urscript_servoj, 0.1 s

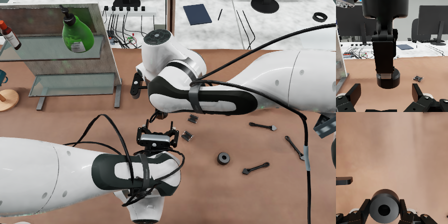R joints 36 36 19 -82 -12 116 -28, 451 32 187, 0 0 -100, 100 -7 0, 52. L joints -79 23 9 -129 103 115 -152, 403 35 192, 98 -7 -20, -8 -100 0, 86. Camera 14 2 887, 53 0 -85, 2 -100 1
servoj([0.6363, 0.6272, 0.3345, -1.4301, -0.2144, 2.0211, -0.4829]) # right
rq_move(107) # right
servoj([-1.3860, 0.3963, 0.1515, -2.2431, 1.8006, 1.9995, -2.6605]) # left
rq_move(8) # left

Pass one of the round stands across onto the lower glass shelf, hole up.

rq_move(221) # right
servoj([-1.3518, 0.4205, 0.1590, -2.2093, 1.8287, 2.0273, -2.6586]) # left
rq_move(10) # left
